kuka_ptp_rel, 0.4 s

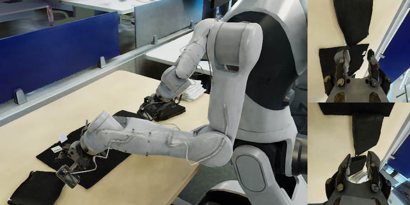R joints -8 -98 -23 -81 -48 15 76, 398 116 102, 59 3 -81, 81 4 59, 46. L joints 85 -76 -118 -94 -11 52 -8, 437 536 93, 66 27 -70, 65 27 71, 50. Camera -241 953 740, 51 -71 -48, -82 -58 -1

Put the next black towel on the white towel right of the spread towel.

END
